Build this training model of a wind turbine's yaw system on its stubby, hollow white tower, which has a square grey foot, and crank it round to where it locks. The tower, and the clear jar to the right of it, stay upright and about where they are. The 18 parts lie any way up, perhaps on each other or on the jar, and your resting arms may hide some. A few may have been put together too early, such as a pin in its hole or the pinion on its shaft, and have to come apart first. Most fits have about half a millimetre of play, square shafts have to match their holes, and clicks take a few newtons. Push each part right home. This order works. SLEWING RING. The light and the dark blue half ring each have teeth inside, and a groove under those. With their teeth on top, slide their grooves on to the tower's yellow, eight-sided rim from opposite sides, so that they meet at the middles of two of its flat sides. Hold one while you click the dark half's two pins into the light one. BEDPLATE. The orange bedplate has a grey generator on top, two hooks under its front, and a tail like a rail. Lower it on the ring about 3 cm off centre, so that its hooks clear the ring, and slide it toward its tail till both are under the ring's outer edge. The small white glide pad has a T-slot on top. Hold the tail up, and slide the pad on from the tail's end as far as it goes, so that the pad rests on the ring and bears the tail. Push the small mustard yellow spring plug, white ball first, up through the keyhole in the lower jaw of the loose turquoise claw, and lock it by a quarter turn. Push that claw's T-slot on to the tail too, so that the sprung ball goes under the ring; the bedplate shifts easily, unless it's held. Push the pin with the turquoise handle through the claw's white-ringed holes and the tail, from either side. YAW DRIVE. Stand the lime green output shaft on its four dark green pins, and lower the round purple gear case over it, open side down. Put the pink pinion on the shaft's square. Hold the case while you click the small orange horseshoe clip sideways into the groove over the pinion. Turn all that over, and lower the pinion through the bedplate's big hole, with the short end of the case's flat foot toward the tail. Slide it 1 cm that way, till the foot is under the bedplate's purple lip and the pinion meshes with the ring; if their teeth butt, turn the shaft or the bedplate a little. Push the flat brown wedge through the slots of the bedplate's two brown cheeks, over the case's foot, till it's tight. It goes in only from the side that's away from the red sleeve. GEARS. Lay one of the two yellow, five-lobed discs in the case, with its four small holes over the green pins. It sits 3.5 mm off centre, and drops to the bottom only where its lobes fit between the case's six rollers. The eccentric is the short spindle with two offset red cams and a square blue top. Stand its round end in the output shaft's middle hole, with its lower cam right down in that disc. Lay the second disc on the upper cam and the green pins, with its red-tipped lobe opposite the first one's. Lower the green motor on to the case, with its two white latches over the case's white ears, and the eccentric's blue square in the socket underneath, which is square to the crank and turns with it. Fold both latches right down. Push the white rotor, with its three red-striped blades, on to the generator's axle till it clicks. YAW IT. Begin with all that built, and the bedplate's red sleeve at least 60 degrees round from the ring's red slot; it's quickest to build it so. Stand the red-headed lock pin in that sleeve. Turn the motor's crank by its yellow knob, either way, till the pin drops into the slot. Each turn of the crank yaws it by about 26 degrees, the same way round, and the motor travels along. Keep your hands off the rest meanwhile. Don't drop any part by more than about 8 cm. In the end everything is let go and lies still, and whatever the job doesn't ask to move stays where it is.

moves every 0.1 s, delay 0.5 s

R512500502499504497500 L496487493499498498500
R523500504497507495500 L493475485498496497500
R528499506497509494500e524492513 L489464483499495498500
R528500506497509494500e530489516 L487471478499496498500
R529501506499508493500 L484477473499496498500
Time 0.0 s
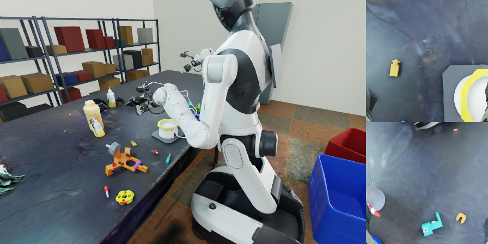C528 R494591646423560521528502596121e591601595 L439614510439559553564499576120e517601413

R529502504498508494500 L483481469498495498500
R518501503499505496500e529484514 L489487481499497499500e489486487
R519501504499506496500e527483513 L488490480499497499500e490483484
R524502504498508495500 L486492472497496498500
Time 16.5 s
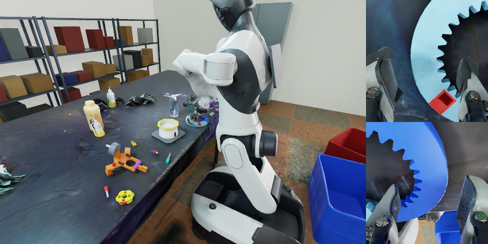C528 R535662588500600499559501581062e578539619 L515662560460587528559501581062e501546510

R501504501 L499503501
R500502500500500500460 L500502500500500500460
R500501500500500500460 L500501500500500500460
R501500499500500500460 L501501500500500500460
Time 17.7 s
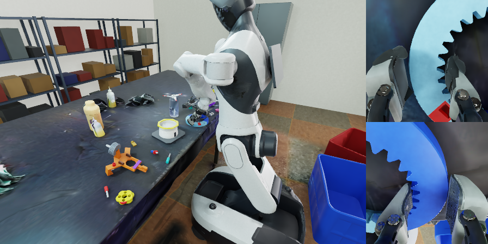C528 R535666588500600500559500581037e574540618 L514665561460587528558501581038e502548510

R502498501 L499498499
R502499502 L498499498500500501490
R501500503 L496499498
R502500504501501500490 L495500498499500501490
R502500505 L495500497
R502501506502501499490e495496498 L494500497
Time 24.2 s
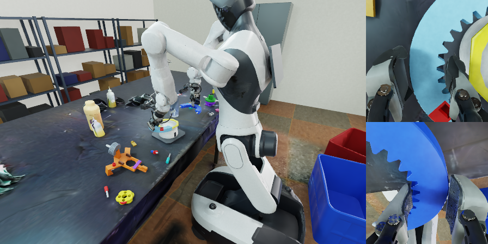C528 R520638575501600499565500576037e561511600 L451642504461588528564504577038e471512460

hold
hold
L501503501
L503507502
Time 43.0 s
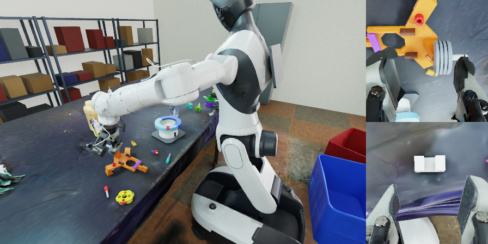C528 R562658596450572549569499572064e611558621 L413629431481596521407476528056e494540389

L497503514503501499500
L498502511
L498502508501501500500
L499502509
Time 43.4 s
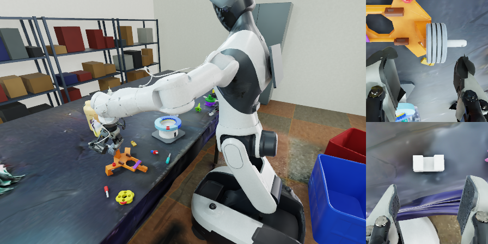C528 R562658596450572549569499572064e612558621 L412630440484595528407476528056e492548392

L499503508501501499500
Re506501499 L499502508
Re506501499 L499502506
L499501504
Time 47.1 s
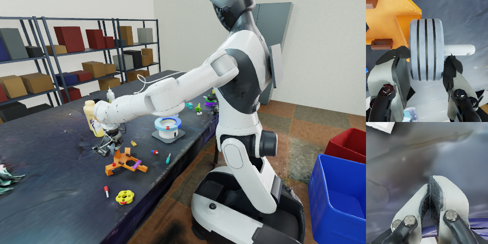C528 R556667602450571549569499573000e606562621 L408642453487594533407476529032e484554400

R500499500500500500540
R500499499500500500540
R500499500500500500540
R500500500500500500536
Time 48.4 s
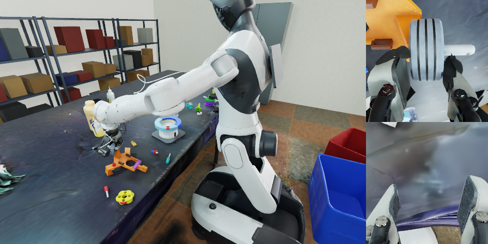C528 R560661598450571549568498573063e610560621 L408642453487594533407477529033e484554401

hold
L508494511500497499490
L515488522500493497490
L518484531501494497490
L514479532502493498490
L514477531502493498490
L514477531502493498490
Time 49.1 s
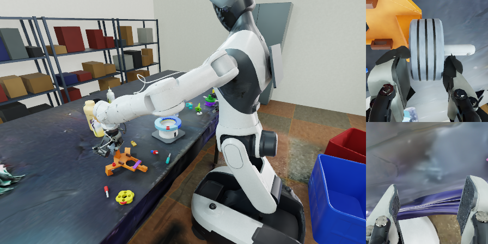C528 R562658596450572549569499573063e613559620 L408642453487594533407477529033e484554401

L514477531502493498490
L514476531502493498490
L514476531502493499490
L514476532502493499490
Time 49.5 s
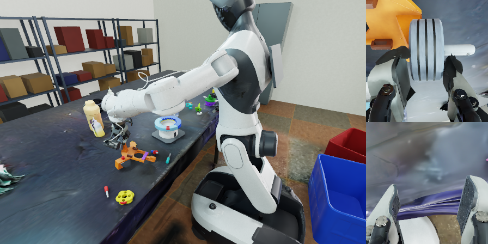C528 R562658596450572549569499573063e613559620 L416638463488595530403483517033e484553400

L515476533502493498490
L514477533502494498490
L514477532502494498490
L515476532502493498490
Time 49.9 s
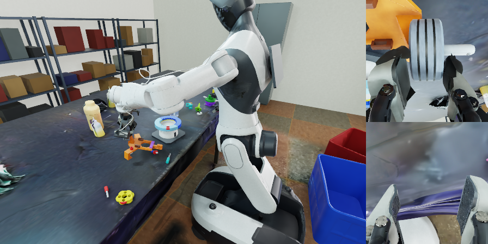C528 R562658596450572549569499573063e613559620 L423631473489595529401487505033e483552400

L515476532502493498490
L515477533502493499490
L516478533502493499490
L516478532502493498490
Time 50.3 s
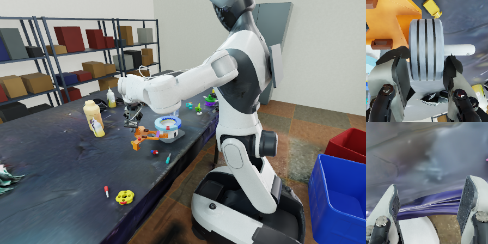C528 R562658596450572549569499573063e613559620 L429624484490596528401491494033e481552403

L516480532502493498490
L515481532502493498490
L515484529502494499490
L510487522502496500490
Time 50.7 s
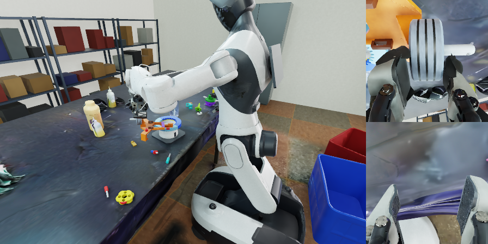C528 R562658596450572549569499573063e613559620 L435617495490596527402495482033e478554408

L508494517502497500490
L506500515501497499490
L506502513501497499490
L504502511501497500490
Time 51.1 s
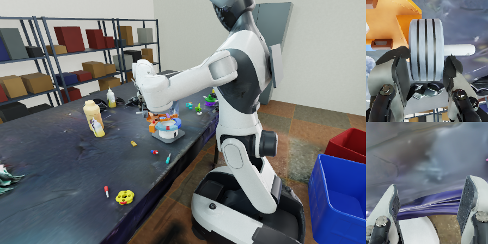C528 R562658596450572549569499573063e613559620 L441613504491596526404499472033e474556415

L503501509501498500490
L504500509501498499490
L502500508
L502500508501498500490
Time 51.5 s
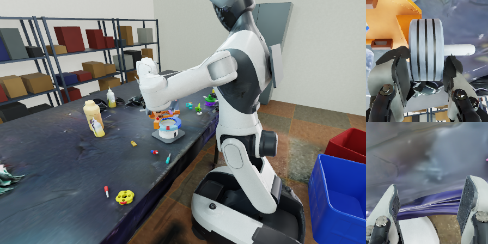C528 R562658596450572549569499573063e613559620 L445612512491596526406501465033e472557420

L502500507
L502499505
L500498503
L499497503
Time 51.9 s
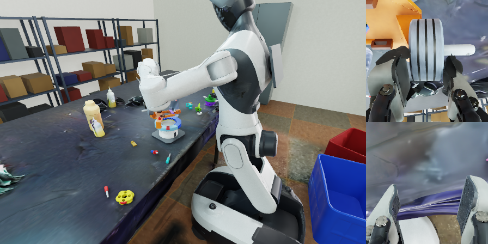C528 R562658596450572549569499573063e613559620 L447613515491596525408502462033e471559423

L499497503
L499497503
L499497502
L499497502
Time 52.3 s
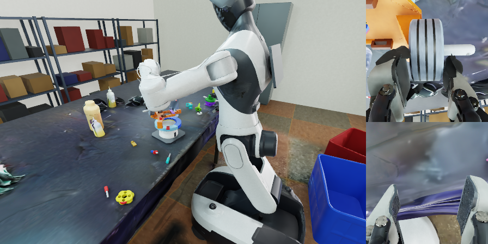C528 R562658596450572549569499573063e613559620 L448614516491596525408502460033e471559424

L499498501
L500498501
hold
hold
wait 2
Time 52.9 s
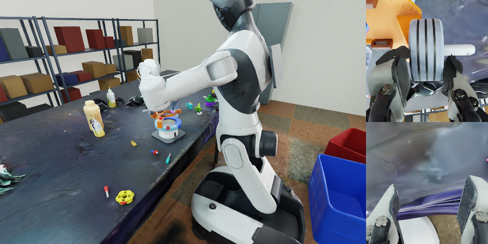C528 R562658596450572549569499573063e613559620 L448614516491596526408502460033e471560424

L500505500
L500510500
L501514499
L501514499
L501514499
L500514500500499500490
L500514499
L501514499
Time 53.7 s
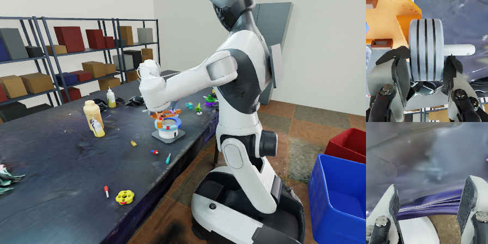C528 R562658596450572549569499573063e613559620 L447615517490596527408502460033e471560424

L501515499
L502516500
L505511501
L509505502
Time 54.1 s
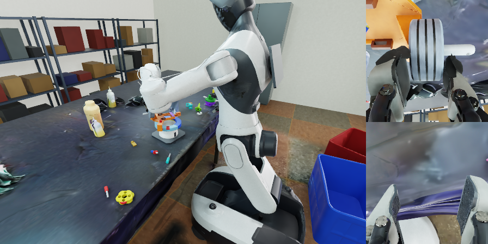C528 R562658596450572549569499573063e613559620 L447620517490596527408502460033e472562424

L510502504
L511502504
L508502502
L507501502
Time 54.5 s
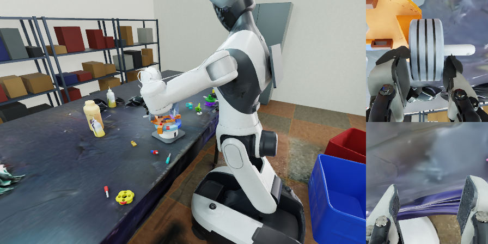C528 R562658596450572549569499573063e613559620 L448625517490596527409502459033e472563424

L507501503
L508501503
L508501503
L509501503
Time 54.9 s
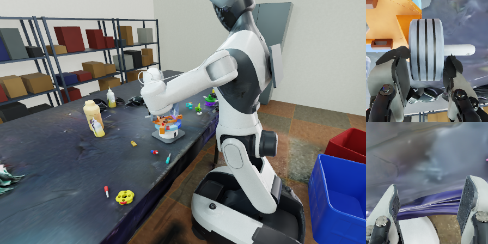C528 R562658596450572549569499573063e613559620 L450625518490596526409501459033e472564425

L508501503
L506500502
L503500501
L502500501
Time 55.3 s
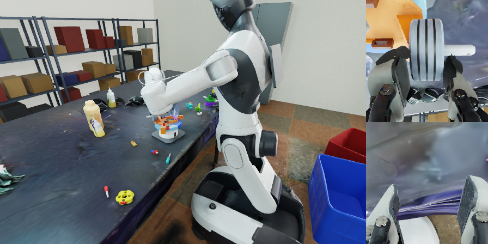C528 R562658596450572549569499573063e613559620 L452625519490596526409501459033e472564425

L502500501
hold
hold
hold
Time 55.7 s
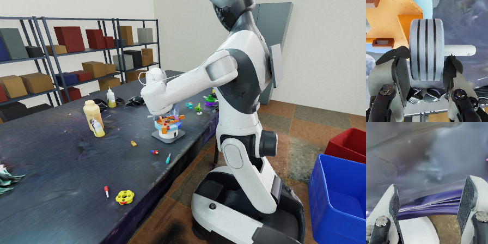C528 R562658596450572549569499573064e613559620 L454625520490596526409502459033e472565426

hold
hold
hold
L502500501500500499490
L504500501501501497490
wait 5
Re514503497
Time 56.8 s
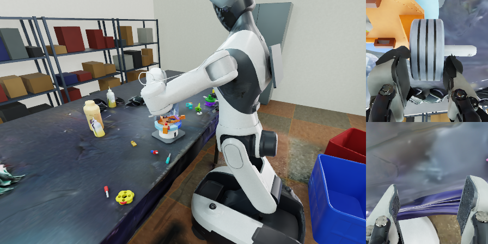C528 R562658596450572549569499573064e613559620 L456625520492596527408504460033e472565426

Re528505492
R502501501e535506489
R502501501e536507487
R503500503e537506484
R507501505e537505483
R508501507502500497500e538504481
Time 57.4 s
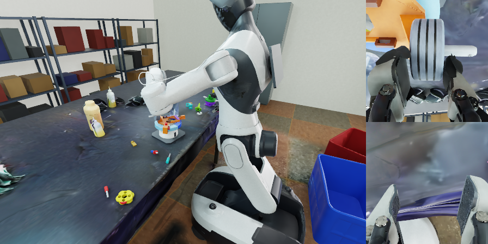C528 R562658596449571548568499573064e616560620 L456625520493596527408505461033e472565426

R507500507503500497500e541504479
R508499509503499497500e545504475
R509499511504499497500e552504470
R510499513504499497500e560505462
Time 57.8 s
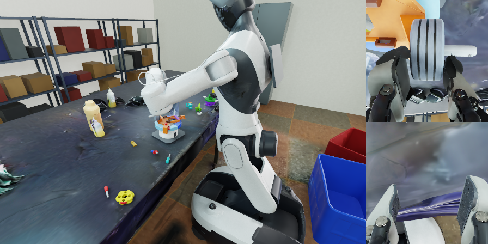C528 R560658594448571547569502572064e625562616 L456625520493596527408505461033e472565426

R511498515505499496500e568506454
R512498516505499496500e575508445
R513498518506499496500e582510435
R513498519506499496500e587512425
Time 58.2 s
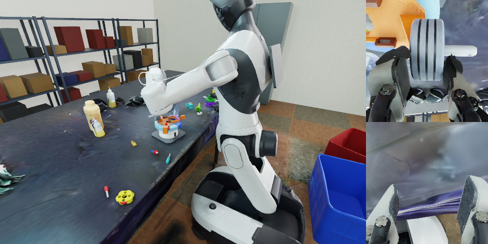C528 R560659592448572546569504572064e628564615 L456625520493596527408505461033e472565426

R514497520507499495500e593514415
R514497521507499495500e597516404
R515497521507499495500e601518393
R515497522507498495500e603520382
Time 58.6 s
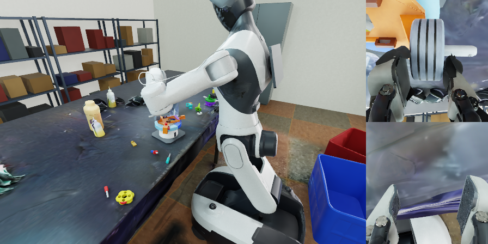C528 R559659591448572545570506572064e632566613 L456625520493596527408505461033e472565426

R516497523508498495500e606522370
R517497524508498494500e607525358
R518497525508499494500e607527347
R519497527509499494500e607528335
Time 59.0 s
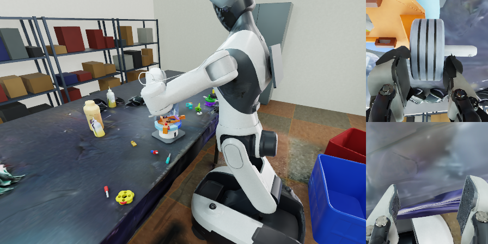C528 R558659590447572545570507571064e635567611 L456625520493596527408505461033e472565426

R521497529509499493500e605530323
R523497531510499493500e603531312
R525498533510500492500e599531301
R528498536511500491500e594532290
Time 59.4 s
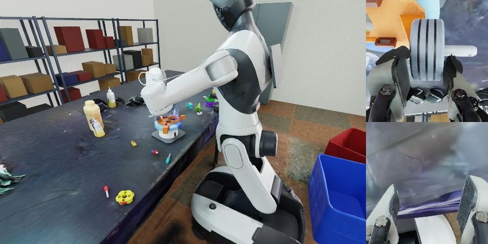C528 R557659589446572544569508572064e638568608 L456625520493596527408505461033e472565426

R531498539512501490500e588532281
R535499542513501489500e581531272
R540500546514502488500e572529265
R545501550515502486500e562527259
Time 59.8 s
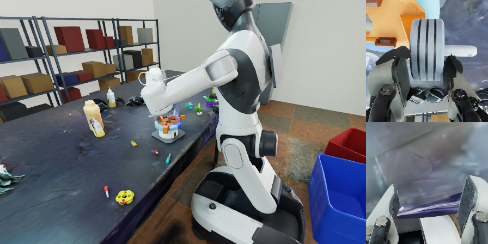C528 R555659586444572541568512572064e642571604 L456625520493596527408505461033e472565426

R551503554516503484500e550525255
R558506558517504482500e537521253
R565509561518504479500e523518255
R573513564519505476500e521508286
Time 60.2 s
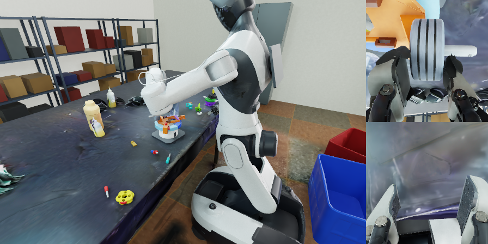C528 R550658583440570538566517573064e647575597 L456625520493596527408505460033e472565426

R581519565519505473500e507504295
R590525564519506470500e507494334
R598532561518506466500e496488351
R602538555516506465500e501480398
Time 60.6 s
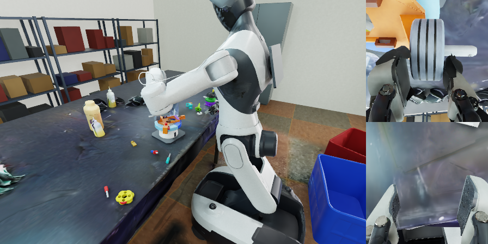C528 R543654580433566535563526573064e654581581 L456625520493596527408505460033e472565426

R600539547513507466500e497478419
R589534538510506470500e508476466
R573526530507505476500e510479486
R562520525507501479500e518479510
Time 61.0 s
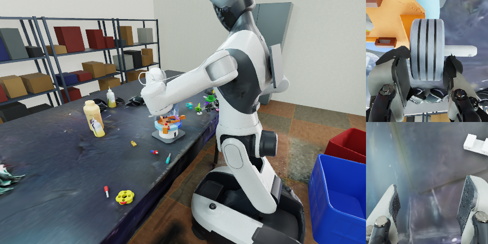C528 R537649582427558536560529574064e659587557 L456625520493596527408505460033e472565426

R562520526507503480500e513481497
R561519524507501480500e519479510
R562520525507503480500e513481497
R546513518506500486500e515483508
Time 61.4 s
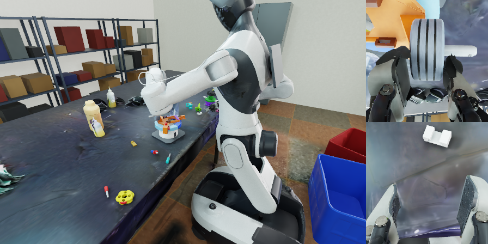C528 R547653589437564544566515573064e655588529 L456625520493596527408505460033e472565426

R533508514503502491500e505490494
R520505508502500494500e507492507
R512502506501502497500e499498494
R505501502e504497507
